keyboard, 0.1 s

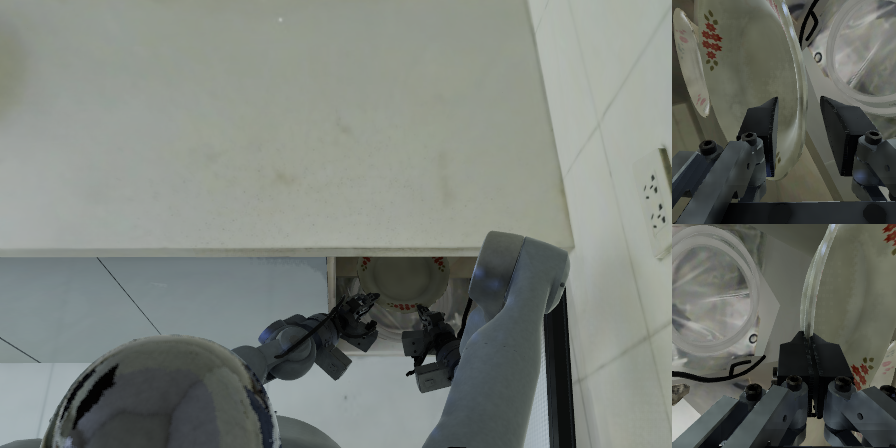R 182 1298 463, -24 63 74, -19 -78 60, 3. L 81 1286 475, 57 60 56, -43 80 -42, 30. Camera 1327, 0 89 46, 100 0 0

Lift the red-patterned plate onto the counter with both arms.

R> x3 L> d2 f1 w2
